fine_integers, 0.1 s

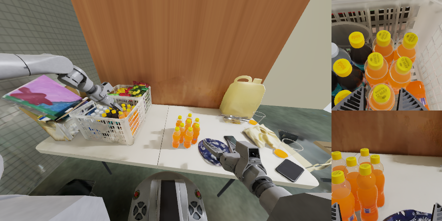R 212 -252 184, 93 2 -37, 1 -100 -1, 119. L 495 375 210, 51 -17 -85, -32 -95 0, 45. Base. Camera -117 23 600, 84 -1 -55, -1 -100 1
21249,-25201,18413,-25864,-91,-17556,11901,49515,37477,21043,28960,-4726,8359,4488,0,0,0

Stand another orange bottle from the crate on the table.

21252,-25201,18401,-25859,-92,-17564,11901,49765,37517,20330,28961,-4727,8396,4584,-1,1,1
